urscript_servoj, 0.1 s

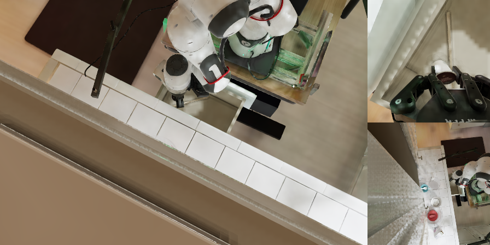R joints -32 26 0 -164 -1 190 29, 271 -164 -156, 0 1 -100, 87 50 0, 41. Camera 707 41 1516, -20 -9 -98, -39 92 0
servoj([-0.5546, 0.4511, 0.0043, -2.8550, -0.0156, 3.3115, 0.5049])
rq_move(135)

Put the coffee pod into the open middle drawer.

servoj([-0.5409, 0.4622, -0.0063, -2.8470, -0.0225, 3.3195, 0.5195])
rq_move(190)
